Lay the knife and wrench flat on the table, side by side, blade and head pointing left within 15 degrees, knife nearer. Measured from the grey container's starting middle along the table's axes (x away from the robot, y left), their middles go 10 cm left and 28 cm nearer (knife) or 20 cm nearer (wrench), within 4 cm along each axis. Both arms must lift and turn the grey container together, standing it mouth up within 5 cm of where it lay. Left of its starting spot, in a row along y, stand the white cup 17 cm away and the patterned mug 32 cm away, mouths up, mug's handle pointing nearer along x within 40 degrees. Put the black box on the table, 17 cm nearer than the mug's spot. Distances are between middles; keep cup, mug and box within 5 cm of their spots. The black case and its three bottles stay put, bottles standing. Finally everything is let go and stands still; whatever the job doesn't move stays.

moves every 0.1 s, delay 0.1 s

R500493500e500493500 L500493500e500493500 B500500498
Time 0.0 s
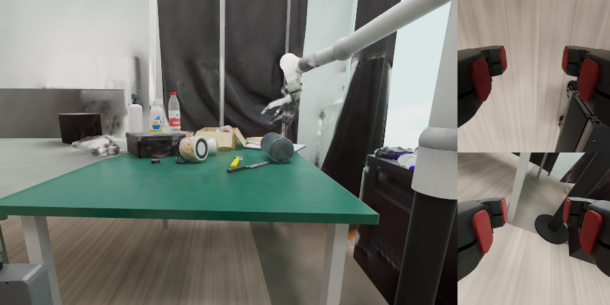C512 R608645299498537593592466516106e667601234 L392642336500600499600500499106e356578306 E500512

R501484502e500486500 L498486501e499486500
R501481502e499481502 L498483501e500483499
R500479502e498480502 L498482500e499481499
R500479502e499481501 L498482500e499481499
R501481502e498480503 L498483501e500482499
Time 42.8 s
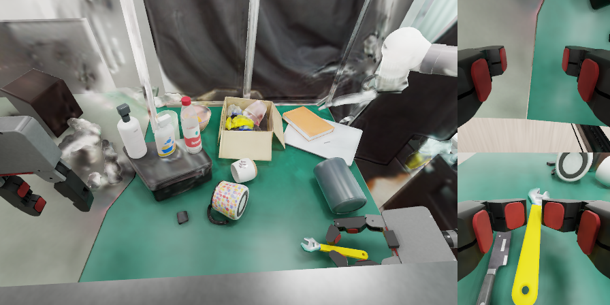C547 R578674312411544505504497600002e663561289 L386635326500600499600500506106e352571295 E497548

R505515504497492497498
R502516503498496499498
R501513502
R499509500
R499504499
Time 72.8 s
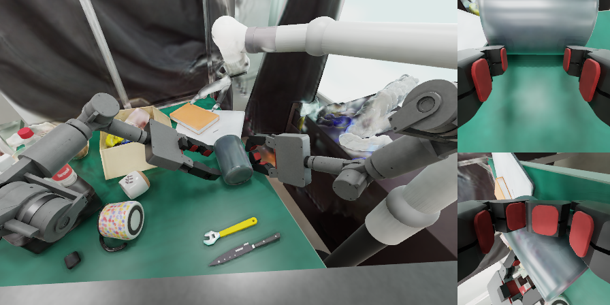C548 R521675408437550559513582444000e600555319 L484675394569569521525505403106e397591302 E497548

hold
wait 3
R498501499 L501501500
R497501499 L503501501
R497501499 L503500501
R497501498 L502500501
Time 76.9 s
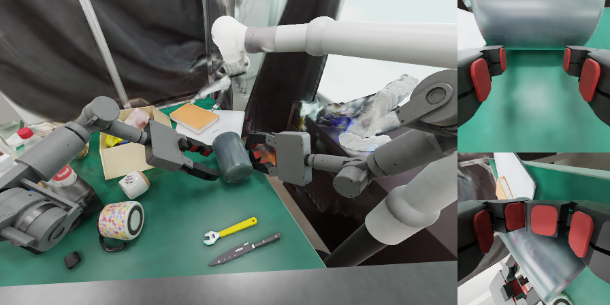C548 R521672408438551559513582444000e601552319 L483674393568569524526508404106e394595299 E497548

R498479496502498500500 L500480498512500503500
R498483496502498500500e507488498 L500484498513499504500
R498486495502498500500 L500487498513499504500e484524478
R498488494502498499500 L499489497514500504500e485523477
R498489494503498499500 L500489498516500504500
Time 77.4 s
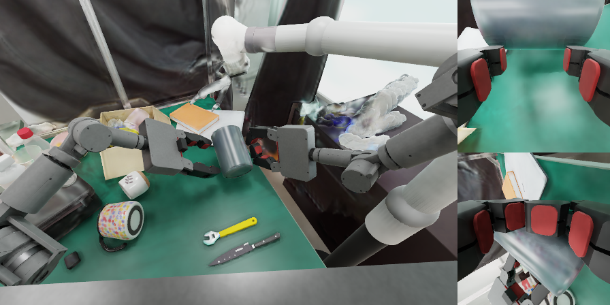C548 R521663406436550559515583446000e603544318 L483665392563567540525531408106e386611287 E497548

R498490494503498500500 L500489498517499504500
R498490494 L500490497517499505500
R498491493502498499500 L500490497517499505500
R499492493503498499500 L500490496517499505500
R498494493503498499500 L500491496518500505500
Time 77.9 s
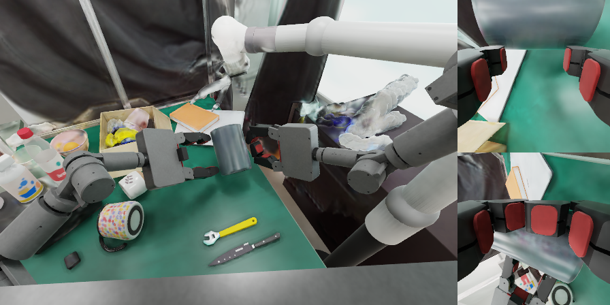C548 R520658403435548559517585450000e604540317 L482660391556557560521560423106e385623271 E497548

R498495493502497499500 L501492496518500505500
R498496493502497500500e506500500 L501494496518499505500
R498497493503498500500 L501495495519499505500
R498500493503498499500 L502496494518500506500e507514457
R498501494502498499500 L502497494517500506500e509510460
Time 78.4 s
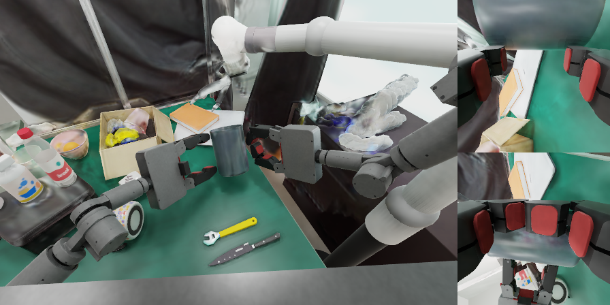C548 R520656399434546559520587454000e605539317 L481657390550540577514583447106e390634249 E497548

R498502493502498500500 L502497495518500505500
R498503493502498500500 L502499494517500505500
R498505493502498500500 L503500494516500505500
R498506494503498499500 L503500494516500505500
R498507494502498499500 L503500494515500504500
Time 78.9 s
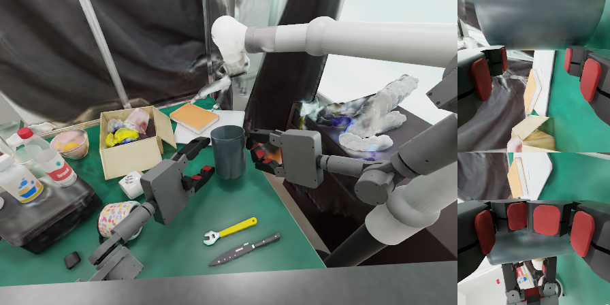C548 R520658396432545559521588457000e606542317 L480657388546521586505597474106e401636229 E497548

R498507495502498500500 L502501495514500503500
R498508496 L502502496511500502500
R498509496 L503503497508500501500
R497508497 L503503498506500501500
R498506497501499500500 L502501498504500501500
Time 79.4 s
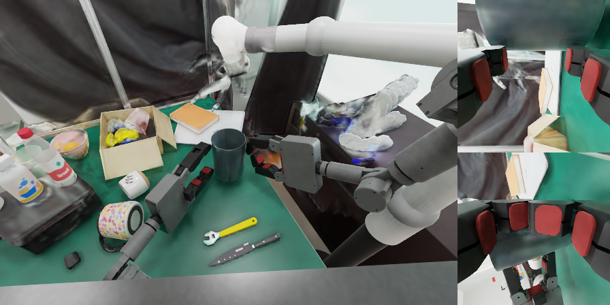C548 R520662395432544558522589459000e606546318 L480660386545507589498600494106e418634222 E497548

R498505497 L502500499503500500500
R498505498 L503502499503501500500e496502505
R498505498 L503502499503501500500e493503505
R498505498 L502502499
R498505499501499499500 L502501499502500500500
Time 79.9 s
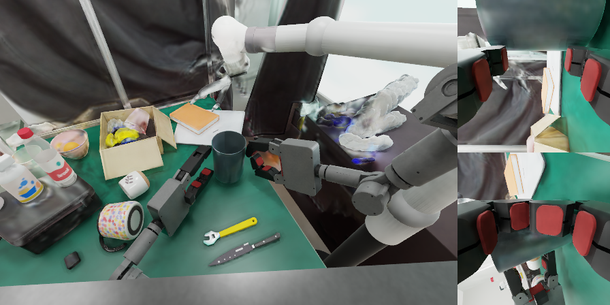C548 R520665394431543558522589460000e606550319 L480663385545503589496600498106e419633223 E497548

R497504498 L502501500
R497503498e504505500 L502500500e494502504
R498503499e505506500 L503500500502500500500e491503503
R498503499 L503501499
R498503498 L502501499
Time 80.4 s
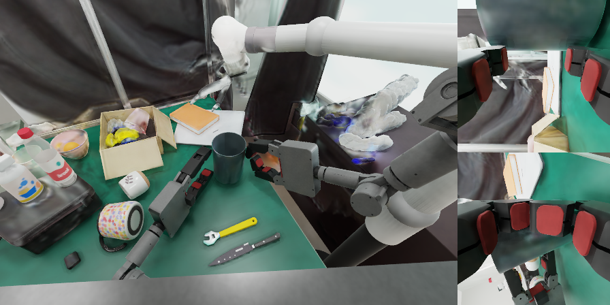C548 R520666394432543559522589460000e607552319 L480664385544501590495600501106e418634224 E497548

R498502499 L502500500
R498502499 L502499500
R498503498 L502499500
R497503498 L503500500e492503503
R498502499 L502500500e490503504
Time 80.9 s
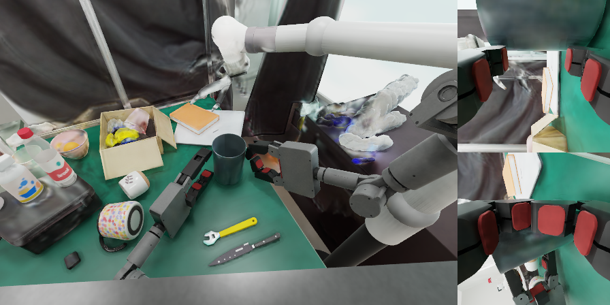C548 R520668394432543559522589461000e607553319 L480666385544501590495600501106e417634225 E497548

R498502498 L502500500
R498502498 L503500500
R498502498 L502500499
R498503499 L502500499
R498503499 L502501500
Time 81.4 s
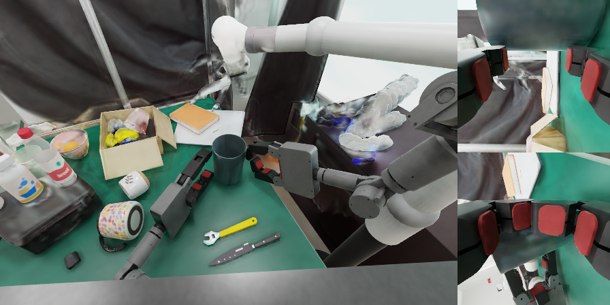C548 R520668395431543559522589461000e607554319 L480667385544501590495600502106e415635226 E497548

R498502498 L502500500e492502504
R498502497 L503499499e491502503
R498502497 L502499499
R498502498 L502499500
R498502498 L502499500
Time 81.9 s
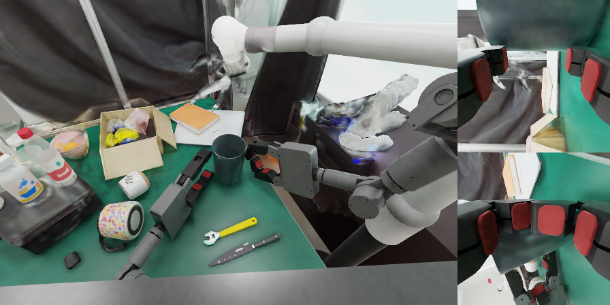C548 R520669395431543559522589461000e607554319 L480667385544500590495600502106e412635227 E497548

R498501498 L502499500
R498501497 L503499499
R498502498 L503499499
R498501498 L503499499
R498501497 L502499500
R498501497 L502499500
R498501498 L502499499
R498501498 L503499499
R498501498 L503499500
R498501498 L502499500
R498501498 L502499499
R499501497 L502499499
R501501498 L497500498
R503500498 L493501498
R504500499 L489500497e483503499
R507499501 L485499497e480503498
R507498502 L486494500494500496500
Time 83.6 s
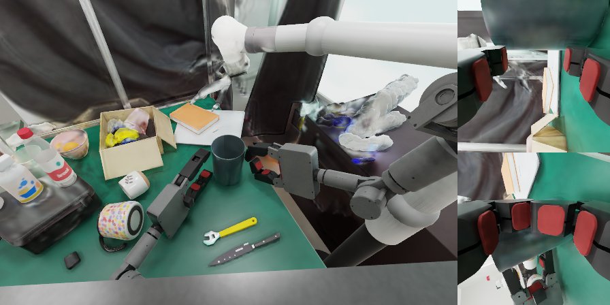C548 R520669393430543558523589461000e608554319 L478665384545499589497600503106e408636226 E497548

R507498502 L490488503487501492500
R506497503 L496492503484501491500
R505497504499502499500 L499496504484500492500
R503497505498503497500 L500497504483500492500
R503497505498503497500 L500498504483500492500
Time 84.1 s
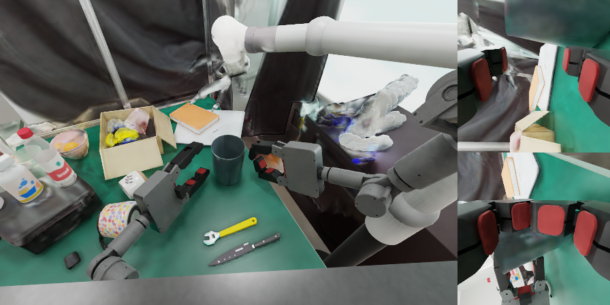C548 R523668394432545558524588460000e608552318 L474661386547514587510597479106e403636224 E497548

R502496505498504497500 L499499504483500493500
R503496505497504497500 L499498504482499493500
R502495505498503497500 L498498504482499494500
R504496506498503497500 L497498503483499495500e492499534
R503497505498503498500 L495498502482498495500e487497539
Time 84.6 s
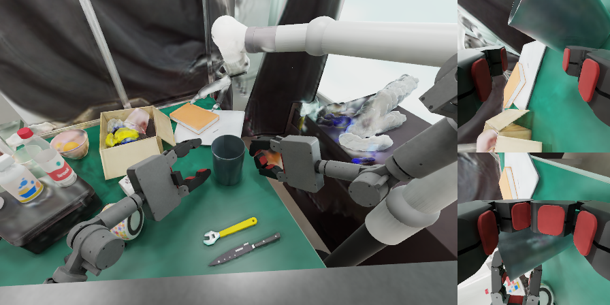C548 R525666397438551560526585455000e604543318 L474660388549535580522583450106e403636234 E497548

R502497504498503498500 L494498502482498496500
R501498502499502498500 L492497502482498497500
R501498502 L491498500481497497500
L487498499480495498500e491481554
L484497497479495499500e488475557
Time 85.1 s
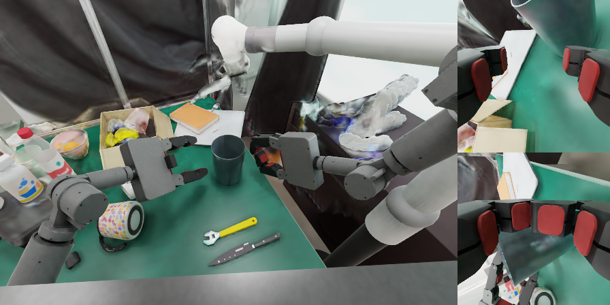C548 R525665398442554561527584452000e600539317 L469660388549557566530560426106e401631257 E497548

L474498494478492502500
L470496491477489503500
L461497485478485505500e498464547
L452497481480482507500e493464541
L444499477485479510500
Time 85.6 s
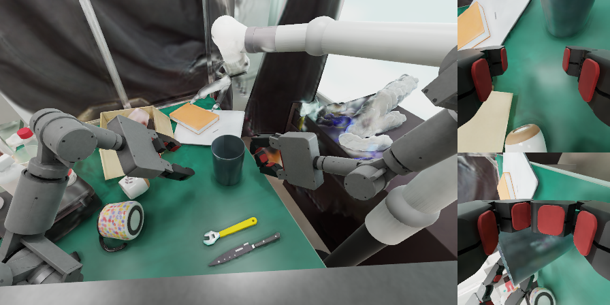C548 R525665398442554561527584452000e601539317 L454659382534582546545528416106e399616283 E497548

L442499475489477511500
Re506501500 L442501473493476510500
Re506501500 L442502473496476509500e491500501
L448504475499477508500e486505497
L452505478501479508500
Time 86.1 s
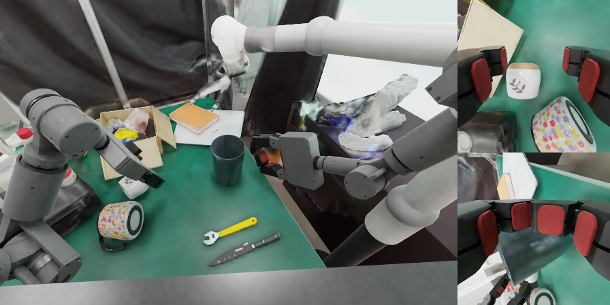C548 R526665398442554561527584452000e602539317 L424659369501592540573527437106e399610289 E497548

L468506485502486505500
L480507492501493502500
L491504497
L497501499
hold
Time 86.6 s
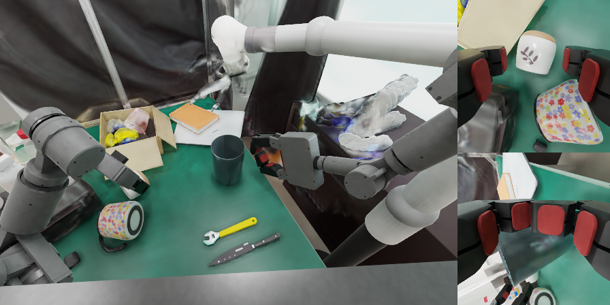C548 R526665398442554561527584452000e602539317 L412662364488591540581532450106e397614286 E497548

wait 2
L499505501
L498510502
L496518502500499500500
L493525502
L494527505
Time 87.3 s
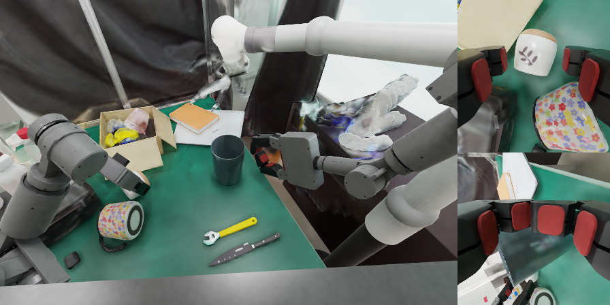C548 R526665398442554561527584452000e602539317 L411667365488591540581532451106e395616284 E497548

L496526509500499500500
L497522510
L498518507
L499512505
L499508503
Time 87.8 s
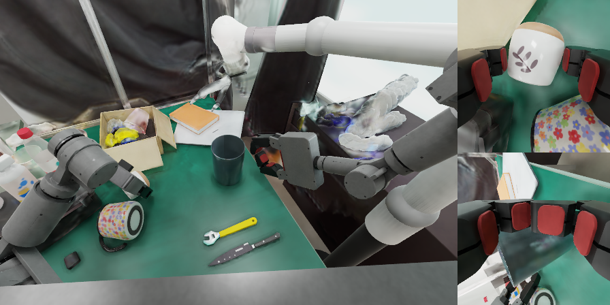C548 R526665398442554561527584452000e602539317 L409678368488591540582532452106e392619280 E497548

L499503502
hold
hold
hold
hold
L501500500500500500460
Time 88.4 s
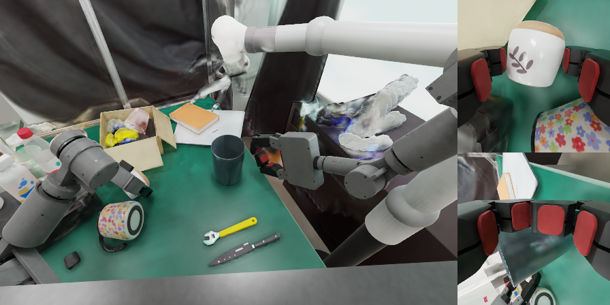C548 R526665398442554561527584452000e602539317 L409679369488591540582532452106e392619279 E497548

L500500500500500500460
L500500500500500500460
L500500500500500500460
L500501500500500500460
L500501500500500500460
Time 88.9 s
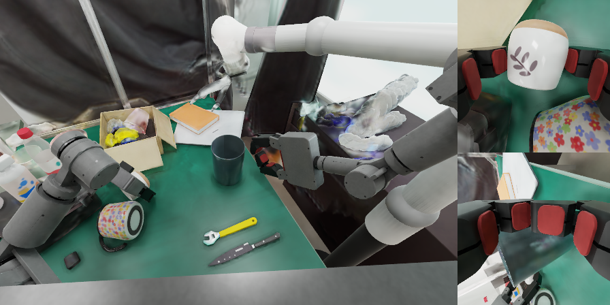C548 R526665398442554561527584452000e602539317 L409680368488591539582531452079e392619280 E497548

L500500500500500500460
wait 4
L504494501
L508487503
L524485508498507500490
L539485511496515500490
L543488511496523499490
L541493510497527499490
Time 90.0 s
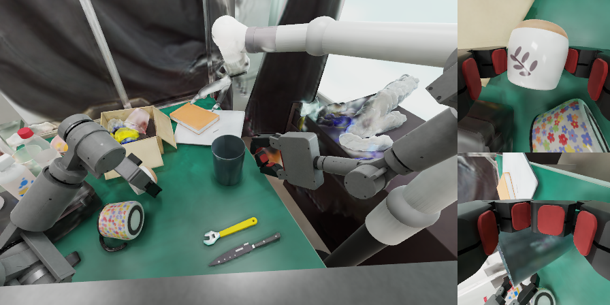C548 R526665398442554561527584452000e602539317 L420674372493593537574530439079e395614286 E497548

L537497508498528500490
L536498508499528500490e484485512
L535500506501528499490e481489508
L534499506503528499490
L533500504505528499490
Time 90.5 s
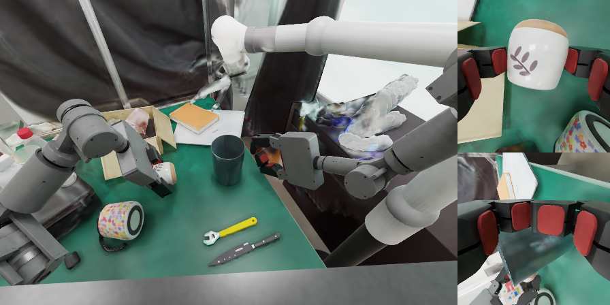C548 R526665398442554561527584452000e602539317 L439673376513593535534529410079e389607291 E497548

L532500504507528499490
L530501503510527500490
L529501501512526500490
L528502499515524500490
L526501500517523501490
